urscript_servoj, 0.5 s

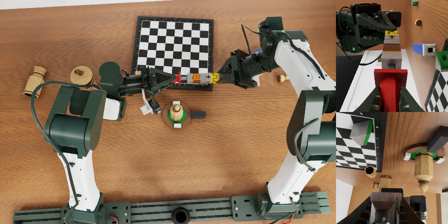R joints -2 113 84 -60 -45 88, 375 -139 129, 5 71 -71, -100 0 -7, 24. L joints -12 124 50 71 71 97, 378 7 130, 12 -99 -2, 6 2 -100, 20. Camera 8 26 895, 33 0 -94, -5 -100 -1
servoj([-0.0275, 1.9759, 1.4725, -1.0454, -0.7877, 1.5278]) # right
rq_move(190) # right
servoj([-0.2126, 2.1726, 0.8670, 1.2428, 1.2478, 1.6908]) # left
rq_move(201) # left

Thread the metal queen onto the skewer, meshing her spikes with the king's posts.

servoj([-0.0202, 1.9737, 1.4697, -1.0385, -0.7894, 1.5461]) # right
rq_move(82) # right
rq_move(255) # left
